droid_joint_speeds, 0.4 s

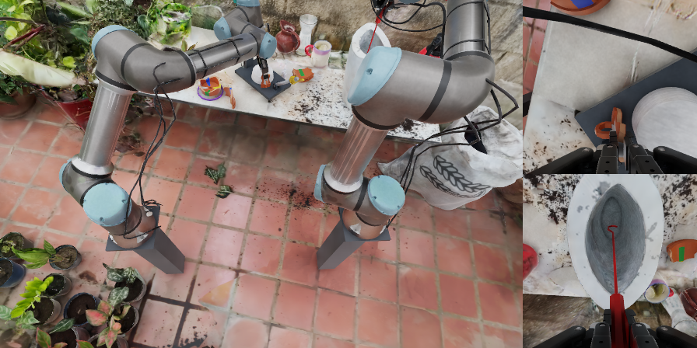R joints 68 -88 86 -111 -84 -13, 617 -482 362, 40 -4 -92, 12 99 1, 17. L joints 47 -47 62 -109 -104 36, 618 -83 88, -12 -23 -97, 98 15 -15, 9. Camera -355 -7 947, 49 -4 -87, -4 -100 2

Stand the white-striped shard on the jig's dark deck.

[0.02, 0.09, 0.05, -0.07, -0.02, 0.01, 1.00, 0.00, 0.03, 0.00, -0.04, 0.01, 0.00, 1.00]
